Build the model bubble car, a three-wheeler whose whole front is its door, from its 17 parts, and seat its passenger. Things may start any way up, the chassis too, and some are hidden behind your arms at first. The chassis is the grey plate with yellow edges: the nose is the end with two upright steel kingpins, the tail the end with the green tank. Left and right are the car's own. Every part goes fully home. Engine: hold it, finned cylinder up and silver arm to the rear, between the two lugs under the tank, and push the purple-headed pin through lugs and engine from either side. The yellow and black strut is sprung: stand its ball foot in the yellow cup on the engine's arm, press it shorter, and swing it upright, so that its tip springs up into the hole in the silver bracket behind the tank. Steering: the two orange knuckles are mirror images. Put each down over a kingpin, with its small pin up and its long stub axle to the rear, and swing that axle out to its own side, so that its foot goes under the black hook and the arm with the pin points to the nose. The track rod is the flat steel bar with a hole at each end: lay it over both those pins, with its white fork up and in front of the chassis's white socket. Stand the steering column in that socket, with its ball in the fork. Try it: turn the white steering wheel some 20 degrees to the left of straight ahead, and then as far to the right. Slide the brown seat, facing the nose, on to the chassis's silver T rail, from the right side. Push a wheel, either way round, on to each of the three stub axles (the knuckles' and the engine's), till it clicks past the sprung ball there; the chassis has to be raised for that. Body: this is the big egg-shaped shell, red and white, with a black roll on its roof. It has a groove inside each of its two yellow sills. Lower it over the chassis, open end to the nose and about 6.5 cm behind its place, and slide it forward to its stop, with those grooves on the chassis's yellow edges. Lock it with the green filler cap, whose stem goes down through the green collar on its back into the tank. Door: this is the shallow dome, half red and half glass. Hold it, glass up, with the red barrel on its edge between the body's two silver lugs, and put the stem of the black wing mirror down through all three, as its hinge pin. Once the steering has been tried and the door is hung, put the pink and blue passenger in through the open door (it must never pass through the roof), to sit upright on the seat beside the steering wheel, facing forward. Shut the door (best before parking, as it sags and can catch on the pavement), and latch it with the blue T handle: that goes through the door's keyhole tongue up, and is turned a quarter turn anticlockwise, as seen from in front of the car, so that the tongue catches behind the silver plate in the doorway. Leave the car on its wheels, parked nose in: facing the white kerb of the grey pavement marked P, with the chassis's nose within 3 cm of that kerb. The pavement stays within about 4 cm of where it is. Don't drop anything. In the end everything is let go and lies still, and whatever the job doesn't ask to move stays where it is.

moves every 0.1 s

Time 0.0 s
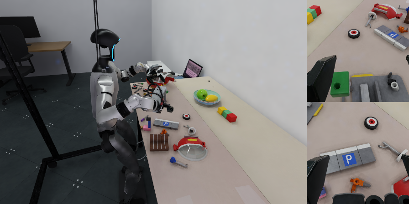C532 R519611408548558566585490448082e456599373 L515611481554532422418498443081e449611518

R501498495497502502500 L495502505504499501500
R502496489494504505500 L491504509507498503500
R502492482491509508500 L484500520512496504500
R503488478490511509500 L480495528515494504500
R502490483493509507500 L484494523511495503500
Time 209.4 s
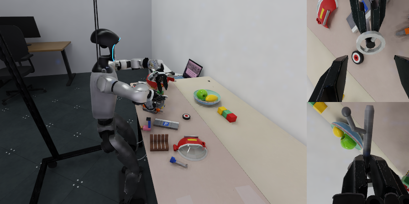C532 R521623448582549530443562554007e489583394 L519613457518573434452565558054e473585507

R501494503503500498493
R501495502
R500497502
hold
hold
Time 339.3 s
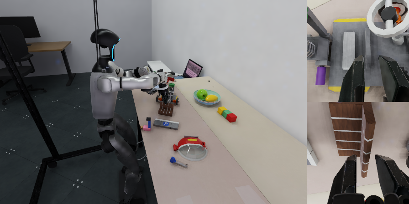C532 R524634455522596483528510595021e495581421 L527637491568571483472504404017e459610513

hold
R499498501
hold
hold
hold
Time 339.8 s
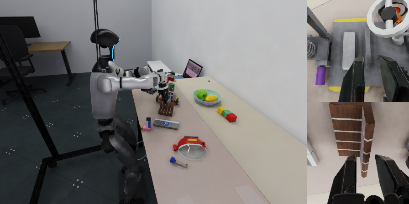C532 R524634455522596483528510595021e495581421 L527637491568571483472504404017e459610513

hold
hold
R499495501
R498490501
R488493504506504499540
R479498506512509498540
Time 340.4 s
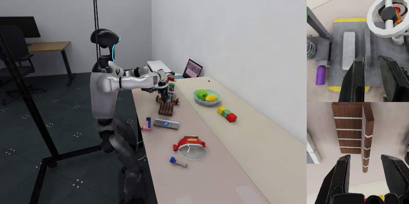C532 R522631455522596485532507595044e495579419 L527637491568571483472504404017e459610513

R475498509517509499540e499492478
R476495510519507500527e498492479
R482490507519507501515
R487487505519507501505
R493482504520508500500 L499498501
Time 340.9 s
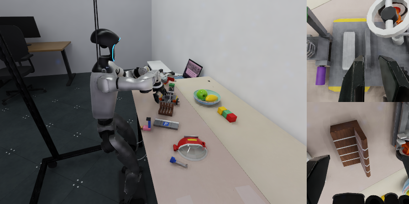C532 R515627457523597509545482588081e494576408 L527637491568571483472504404017e459610512

R496479502520508499500 L498495501
R499478500518508499500 L488488493500500497500
R500479501516506499500 L479482484499500494500
R501482500513506499500 L475480480499501493500
R501481499513505499500 L477478476500500493500
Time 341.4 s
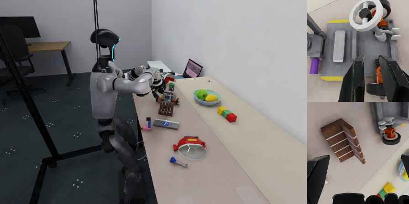C532 R516618455527592528554461575081e490575398 L521631487573566483473505404017e456614511

R501480499513504499500 L480478472501499493500e502513484
R501480498513504499500 L480482471501499495500e503509485
R500479499514502498500 L483495469499499501500
R500478499514501497500 L487505461495500505500
R499479500513500497500 L491510463495500507500
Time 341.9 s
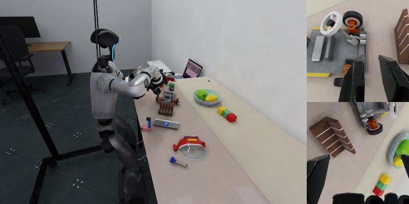C532 R517608453533584543557446562081e486573391 L515626473576563484476504403017e459618503

R498485502509499498500 L493509475497500506500e504498498
R497488502507498499500 L495509479497501506500e504495503
R498489502507498498500 L495511480496502506500
R498489501507498498500 L496511479494502506500
R497491501506497498500 L497509483495501506500
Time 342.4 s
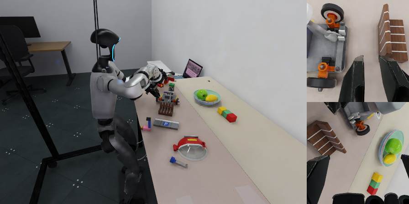C532 R517602453536578551555438556081e483573388 L514628465571567480475497403017e460618501

R497492501505497499500 L498508487497501505500
R498494502504498499500 L498507489498501504500
R498495502504498499500 L497507489498501503500
R499495501503499499500 L497506489497501503500
R499495500503499499500 L498506490498501503500
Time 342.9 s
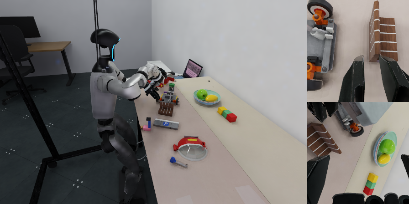C532 R516599453536575556554434553081e481572386 L513630461569569477475492403017e461619499

R499497501503498500500 L498506492498501503500
R499498501 L498505495
L498503496
L498503497
L498503497
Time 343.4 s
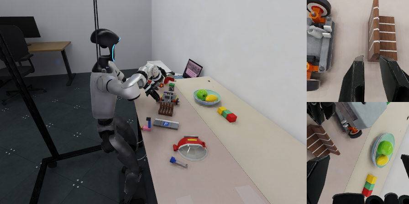C532 R516599453535574557553433553081e481572386 L514631460568570477475491403017e461619498

L498503497
L498502498
L498502499
L499501499
hold
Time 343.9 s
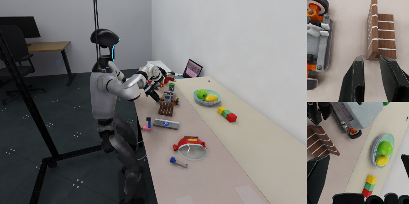C532 R516599453535573558553433552081e481573386 L513632460567570476475491404017e461619498

hold
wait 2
L505505497
L509510495
L509509497
L509508498
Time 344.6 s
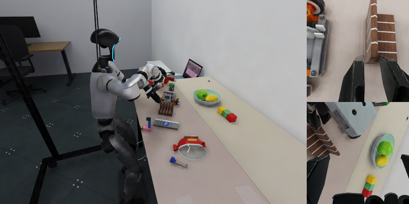C532 R516599453535573558553433552081e481573386 L515634458567571476475491404017e461619497

L508507497
L508507497
L507506497
L505503498
L505503498
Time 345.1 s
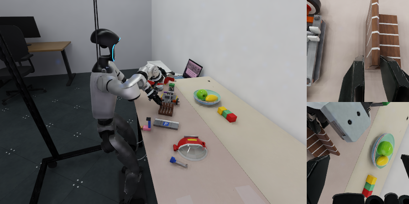C532 R516599453535573558553433552081e481573386 L518637457566571476475491404017e462619496

L506503498
L507504498
L505502498501500499482
L503500499501500499482
L502499500500500499491
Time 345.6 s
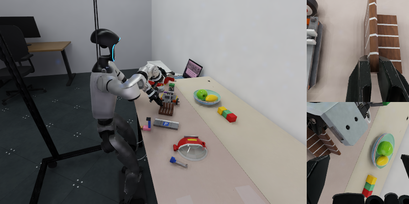C532 R516599453535573558553433552081e481573386 L519639456566571476475491404009e462619495

L501499500500500499492
L501498500500500499492
hold
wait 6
L500489501
L500478501
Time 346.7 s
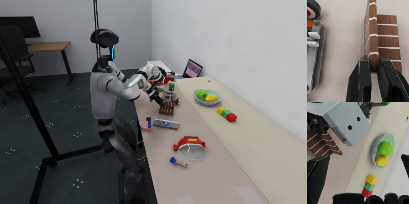C532 R516599453535573558553433552081e481573386 L520637457568570477475492403009e463618497

L507467515493502498492
L514462529485505496492
L516454538482506492492
L514448534481506490492
L509443528482507488492
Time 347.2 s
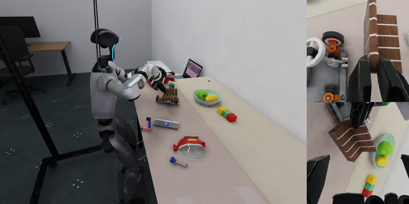C532 R516599453535573558553433552081e481573386 L525618469572557460467477408009e463611507

L507441529483506486492
L503440528485506484492
L501440528487505482492
L498440528489503480492
L496441528491503479492
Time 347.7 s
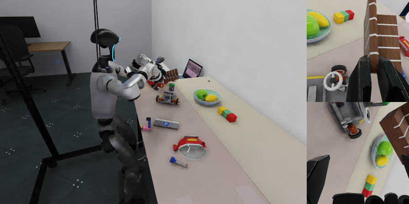C532 R516599453535573558553433552081e481573386 L526593481578529445453470417008e459603517

L490456532498501480492
L486471536503499483492
L489484529504498488492
L492501522506497496492
L494520520508496503492
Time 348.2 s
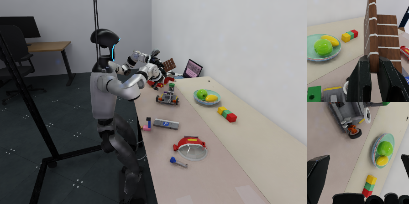C532 R516599453535573558553433552081e481573386 L521587492582519446449482416008e451601522

L494529522509494507492
L494531520508494509492
L493534518508494511492
L494532517508494511492
L492533518508494512492
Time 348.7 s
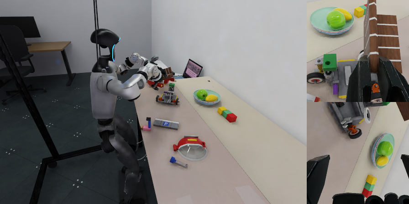C532 R516599453535573558553433552081e481573386 L518601499581538455457486411008e445602525

L491535519508494513492
L490533518507494512492
L489533517507494512492
L487531517507494512492
L487529518507494512492
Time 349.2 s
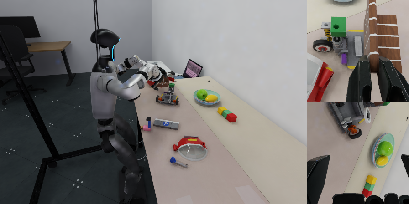C532 R516599453535573558553433552081e481573386 L513616504575556465465489407008e441602525

L492518513504495508492
L493515512504496506492
L493515512503496506492
L492515512504496506492
L494512511503496505492
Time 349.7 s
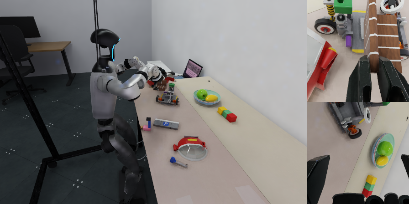C532 R516599453535573558553433552081e481573386 L510622507570565471469490405008e440602526

L495510511503496504492
L495509510502497504492
L495508510502497504492
L495508510502497504492
L495509510502496504492
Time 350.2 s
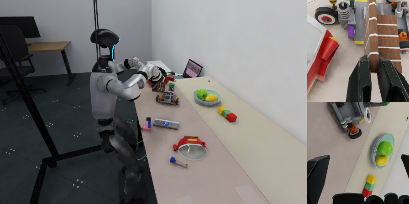C532 R516599453535573558553433552081e481573386 L508626508567569473471491405008e439602526

L497507510502496503492
L498504508502497502492
L499502506
L499500506
L500499506
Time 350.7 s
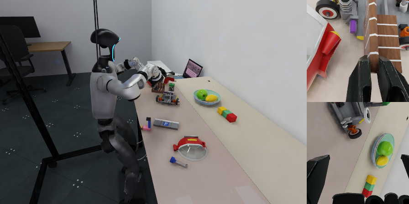C532 R516599453535573558553433552081e481573386 L508627509566571475472492404008e439602526

L500499506
L500499506
L500499504
L500499502
hold
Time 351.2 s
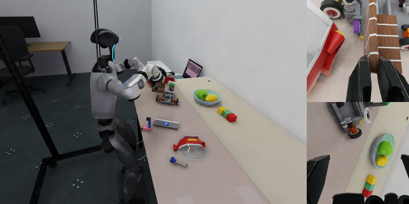C532 R516599453535573558553433552081e481573386 L508627510567571477474493404008e439602526

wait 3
L501508500
L501513500
L502511500
L502510498
L503509498
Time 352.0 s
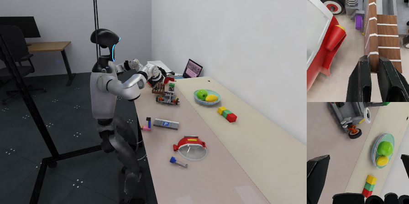C532 R516599453535573558553433552081e481573386 L508631511566571477475493403008e438603526

L502510498
L502509498
L502506498
L504505497
L505506497
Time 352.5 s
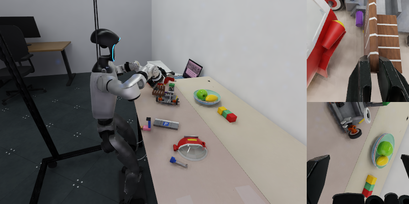C532 R516599453535573558553433552081e481573386 L508634511566572478475493403008e438604525

L505505497
L504502498
L502500498
L501500497
L501500497
L501500497
